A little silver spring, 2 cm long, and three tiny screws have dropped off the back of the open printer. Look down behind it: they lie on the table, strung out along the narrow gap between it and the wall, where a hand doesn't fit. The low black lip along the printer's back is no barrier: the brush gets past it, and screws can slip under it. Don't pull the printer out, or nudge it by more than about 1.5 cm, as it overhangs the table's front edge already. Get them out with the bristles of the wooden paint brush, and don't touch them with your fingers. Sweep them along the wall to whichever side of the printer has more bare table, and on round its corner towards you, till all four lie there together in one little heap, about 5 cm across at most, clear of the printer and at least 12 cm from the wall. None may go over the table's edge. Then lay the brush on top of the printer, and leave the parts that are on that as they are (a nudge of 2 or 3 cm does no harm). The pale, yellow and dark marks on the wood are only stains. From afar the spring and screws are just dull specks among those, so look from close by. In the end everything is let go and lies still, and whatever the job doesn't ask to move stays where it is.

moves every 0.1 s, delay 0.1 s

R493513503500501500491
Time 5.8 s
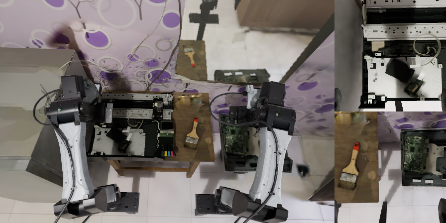C560 R580669345501588548600500497098 L443669348501588547600501498098

R485525506499503500491
R481529506499504500500
R482528505500506500491
R483528505501508500491
R484527504501508500500
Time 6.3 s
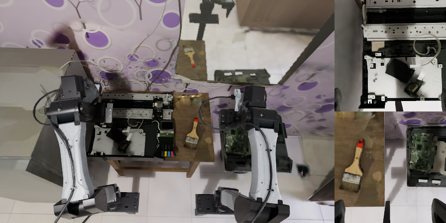C560 R572681348500589545600501498083 L443669348501588547600501498098

R484528505500508500491
R484528506500508500491
R485527506501508500500
R485529507501509500491
R484531507500509500491
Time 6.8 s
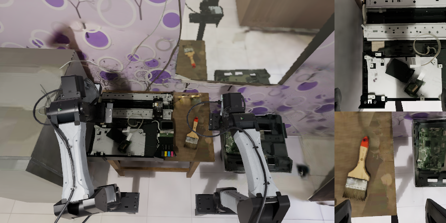C560 R564695351502590544600501493070 L443669348501588547600501498098

R484530507499508500500
R484532508499508499491
R484533509499508499491
R485532507499508499495
R485533508499508499491
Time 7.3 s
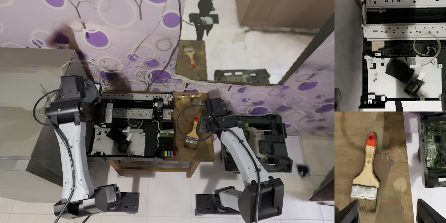C560 R555711354505591542599500487055 L443669348501588547600501498098

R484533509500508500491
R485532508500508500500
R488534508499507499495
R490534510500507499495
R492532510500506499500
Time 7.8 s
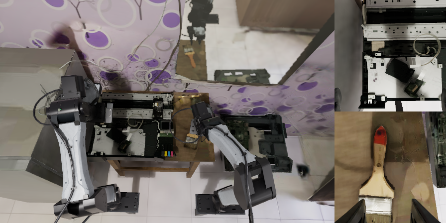C560 R548724357507591541598501482043 L443669348501588547600501498098

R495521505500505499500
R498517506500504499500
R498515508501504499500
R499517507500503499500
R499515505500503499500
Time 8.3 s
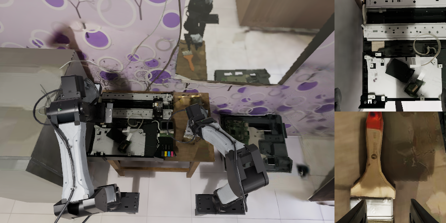C560 R546733360508592539598501478042 L443669348501588547600501498098

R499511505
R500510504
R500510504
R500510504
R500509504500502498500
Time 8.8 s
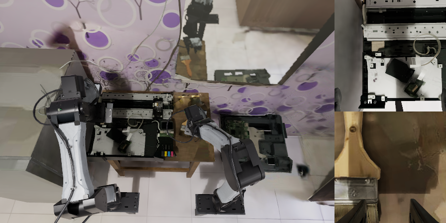C560 R545738362508592539597501477042 L443669348501588547600501498098

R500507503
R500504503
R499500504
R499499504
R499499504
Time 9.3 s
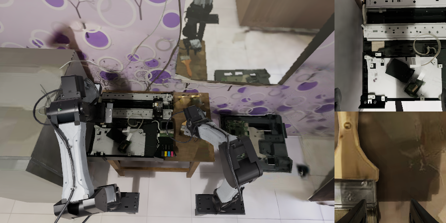C560 R545740362510592538597500476042 L443669348501588547600501498098

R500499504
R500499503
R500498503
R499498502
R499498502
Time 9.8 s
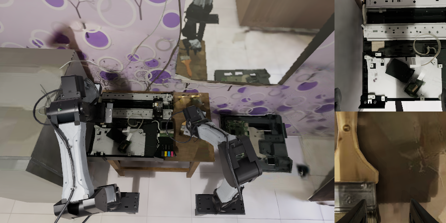C560 R545740362511592538597499475042 L443669348501588547600501498098

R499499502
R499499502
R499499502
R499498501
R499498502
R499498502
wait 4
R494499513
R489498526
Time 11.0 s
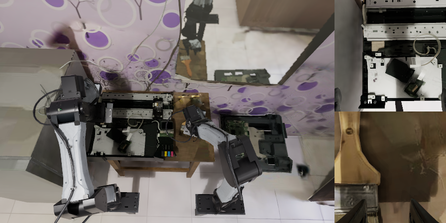C560 R545740364511591539597499475042 L443669348501588547600501498098

R485498534
R486499531
R490499521
R494503517
R496506515
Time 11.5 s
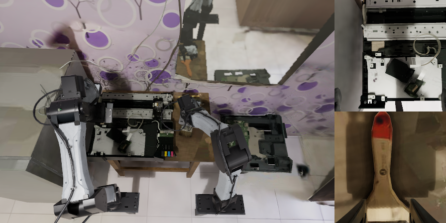C560 R539739376510591540597500475042 L443669348501588547600501498098

R497507510
R500510506
R502511504
R503512504
R503508503
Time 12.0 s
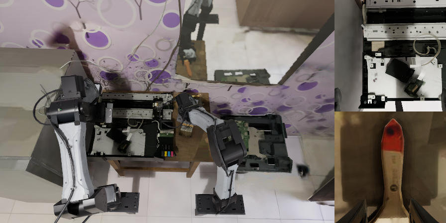C560 R538742380511591539597499475042 L443669348501588547600501498098

R503507503
R503507504
R503509504
R504510504
R505507503
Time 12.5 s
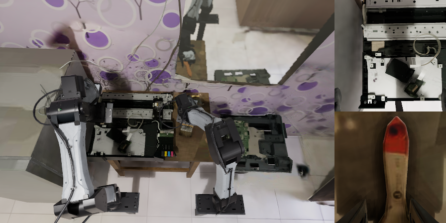C560 R537745381511591539597499475042 L443669348501588547600501498098

R505506502
R504505500
R504504500
R505505500
R504504500
R504504500
R503504499
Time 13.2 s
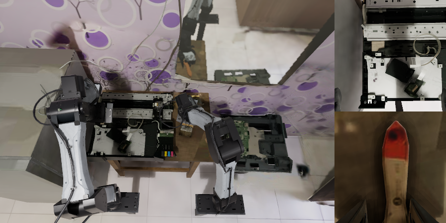C560 R538745382511591540597500475042 L443669348501588547600501498098

R503504498
R502504498
R502504498
R502504498
R503502497499500500494
R505501497499500500494
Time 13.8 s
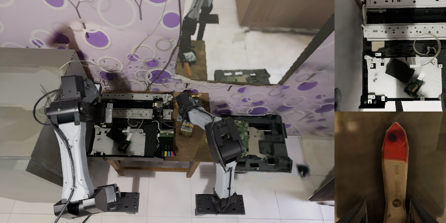C560 R538745383510591540597500476041 L443669348501588547600501498098

R505501497499500500461
R504501496499500499463
R503501495499500499478
R502501495499500499478
R502501495499500499478
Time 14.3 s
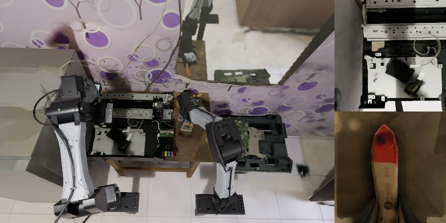C560 R539745383509591540597500476022 L443669348501588547600501498098

R502501495
R502501495
R502501495
R502501495
R501501495
R501501495
R501501496
R501501496
R501501497
R501486497500499500490 L506501503502500497500
R500471499502497501490 L512502506505500494500
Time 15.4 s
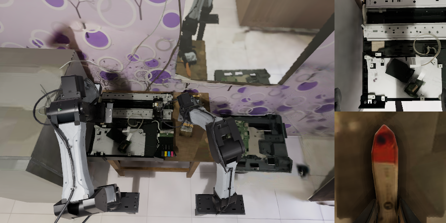C560 R539745382510591540597500476022 L443669348501588547600501498098

R498464502504496502490 L515503506506500493500
R492456511510491505490 L521501504507500490492
R487452515514485508490 L525498505509500488492
R484452515516480509490 L527499506510500487492
R481454514517478509490 L528500506510500486500
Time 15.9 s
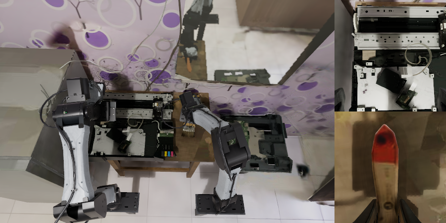C560 R539737380506590543599501485022 L448671352507584554600494497090

R480456512516476509490 L529501506509500485494
R479457510516475509490 L529501505509500485500
R479456510516474509490 L529501505509500484494
R477454510517474509490 L528501505508500484495
R475454510517473510490 L528500505508500485493
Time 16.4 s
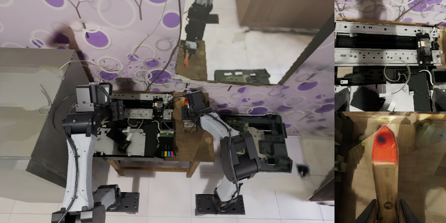C560 R535725383483580557598511515022 L458673357519572566598479495079

R475455509518473510490 L528501504508500485495
R474456507518473510490 L528501504508500485494
R473456506518473510490 L527501503507500485500
R471456505518472510490 L526502504507500485494
R471455505518472510490 L526502504507500485495
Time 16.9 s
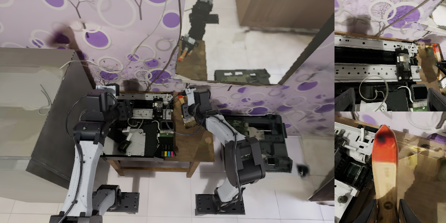C560 R529717385461569561590515541022 L467674361529560574594466491070

R470456504519472510490 L525502504507500485493
R469455505520472510490 L525502503507500485500
R468457504519472510490 L524502503507500486494
R468459505519472510490 L524503504506500486500
R468459507519472510490 L522503506506499487495
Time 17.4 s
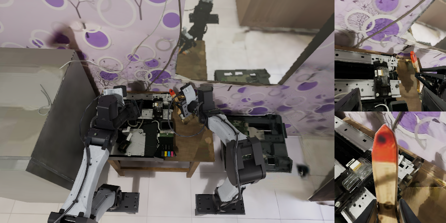C560 R520709386437554556572514568022 L477676366539544581587453484059

R469458507519472510490 L521504507505499488500
R469457507520472511490 L519507511504499489495
R470456506521472511490 L518510515502498491500
R472458504520473510490 L517513517500498493500
R475460503518476510490 L515511517500498495500
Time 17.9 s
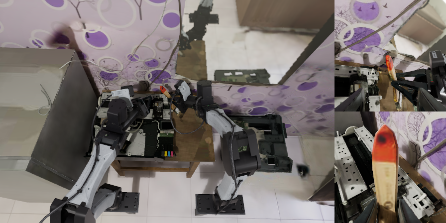C560 R511702388418539542548507587022 L487676371544530585579443478052

R479463502517479509490 L511509515500499496500
R482466501514482508490 L508507512500499497500
R484469501513484507490 L507505510
R486470502512486506490 L507504508
R487472502511488506490 L506501508
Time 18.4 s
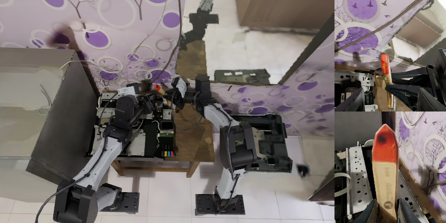C560 R505697388408528529530499595022 L491681377544528585578441479052

R488473501510489505490 L506498508
R488474501510489505490 L506496508
R488474501510489505490 L507493509503500498500
R490476501509491505490 L506490507503500498500
R492478501507492504490 L504488505503500498500
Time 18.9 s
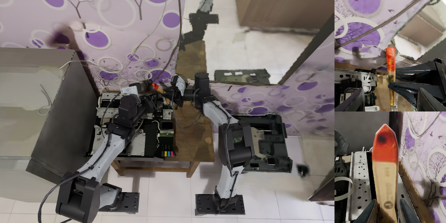C560 R503695389406525524524495597022 L492684379544530585578440480052

R493479501507494504490 L503486504503500498500
R493479501507494504490 L503485503503500498500
R494480501506495503490 L503486503503500498500
R494481501506495503490 L503485503503500498500
R495484501505496503490 L503488503503500498500
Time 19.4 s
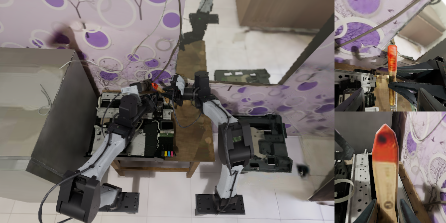C560 R502692389405522522520492598022 L493683380544529585577440480052

R496491499503497502490 L502492502
R497496499 L501497501
R498498500
hold
hold
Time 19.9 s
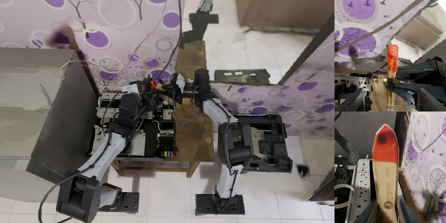C560 R502689389404520520518490598022 L493681381545527585577439479052

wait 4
L505503509500500501493
L508505517500499502493
L509507520
L505506513
L504503511501499502494
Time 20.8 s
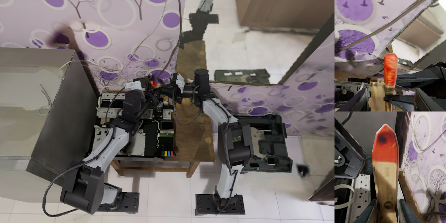C560 R501689389404520519518490598022 L496683386544527585577440479046

L504501510502500502494
L504502510
L503504509
L503503508
L504503507
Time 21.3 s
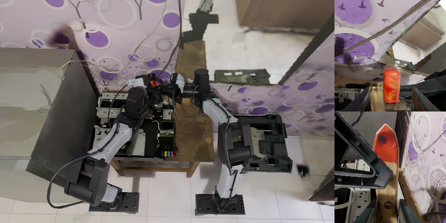C560 R501689389404520519518490598022 L498683390544527586577440479040

L504503507501500503500
L503503506501500503500
L501502504501500503495
L500501502501500502495
hold
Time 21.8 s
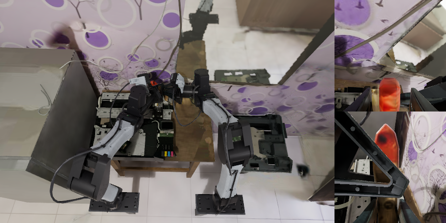C560 R501689389404520520518490598022 L499684392543527586578441479037

hold
hold
hold
L500502500500500502464
L500501500500500501464
L500500500500500501489
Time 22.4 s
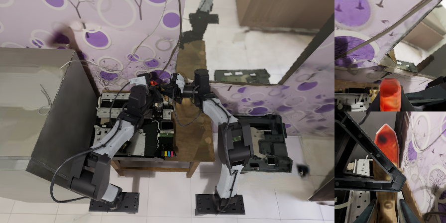C560 R501689389404520520518489598022 L499684393542527586579442479010

L501500500500501501491
L501500500500501501491
L501500500500501500491
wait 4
R500501499499500500524
R500501499499500500524
R500501499499500500519
hold
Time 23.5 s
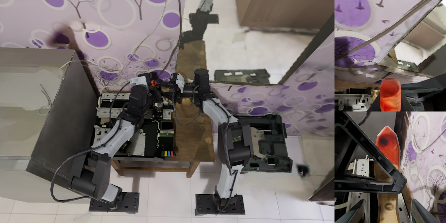C560 R501689389404520520518489598045 L499685393543527586579443479010

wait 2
R515500498
R530499497499501499500
R537497496
R544495500504501499510 L487497505499495503491
R543494501504501498510 L475495510498490507491
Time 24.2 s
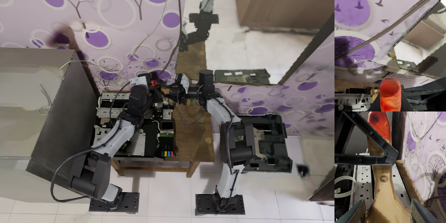C560 R509693389405523520520497598047 L499685393543528586580443479010

R539491502506500498505 L470491513498488509491
R540490507509500498509 L462487517500485511491
R541495509508500498509 L458488518500484513491
R540502511507501497500 L459491518500485513491
R540509512506501497509 L458494518499484514491
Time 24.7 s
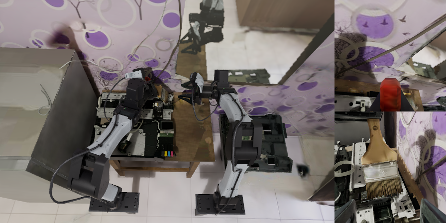C560 R525694391407529523524501597063 L490682397529536589587451492010

R541510512505501497509 L458498519498484515491
R540508512505501497500 L459500518498484515491
R541507513506501497509 L457500518498484515491
R542508513506501496509 L455500518497484515491
R541509513506501496505 L456501518497484515491
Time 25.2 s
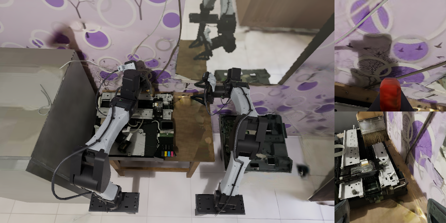C560 R541699395409534525528506596078 L477680403508542590593464508010

R542511514506502495510 L456502518497484515491
R543512514505502495509 L456503517497484515491
R542512513504502495500 L457504516496484515491
R544514513504502495509 L456505516496483515491
R544515513503503494509 L455506516496483515491
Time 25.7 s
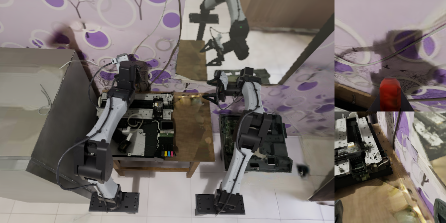C560 R557703400412539528532506594091 L463679410487545588595479525010

R543515512503503494500 L456507515496484515491
R530510508503502495500 L453508516495483516491
R517506504504500497500 L451508517494482517491
R507503501503499499500 L457507513495484515491
R505502501503499500500 L459513511495484515491
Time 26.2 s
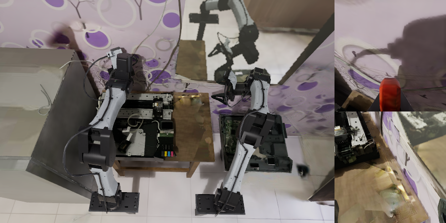C560 R568707403415543530535504593098 L448681419463544581590497543010

R505503501 L461518509495485515491
R505503500 L471529506496488513491
R504501500 L480538502497491511491
R504500500 L488546497497494509491
R502499500 L493554496496495508491
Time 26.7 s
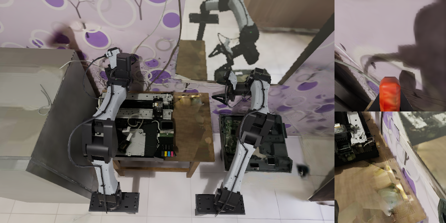C560 R569707403415543530535502594098 L441687422449539577585507552010

L498558496494499506491
L499555495493501505491
L499543494493502504491
L500534495492508504491
L500530496492514504491
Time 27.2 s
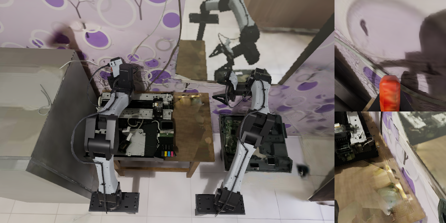C560 R569707403415543531535502594098 L440700422448536577585511552010

L502529496490521504491
L498525495490524504491
L499517495492526503491
L502508496494527502491
L506503496495528502491
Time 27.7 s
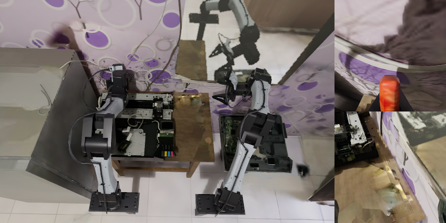C560 R569707404415542531535502594098 L440711423468544584595516528010

L506502495495528502491
L506504494497522502491
L506506493498516502491
L506508492498511502491
L503505492499507501491
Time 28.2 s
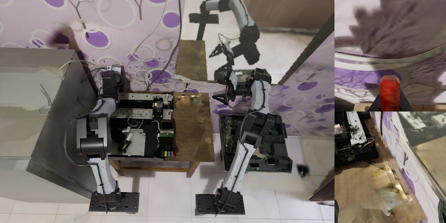C560 R569707404415542531535502594098 L442712424491548587599516502010

L499505492499504501491
L497505492
L497505492
L497505492
L497505492
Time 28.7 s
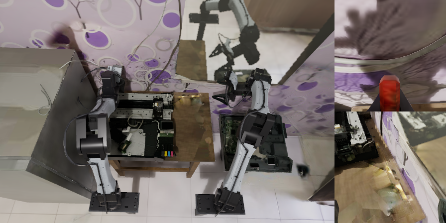C560 R569707404415542531535502594098 L443712424495547588599516497010

L497505493
L497505495
L497504496
L497504497
L498504498
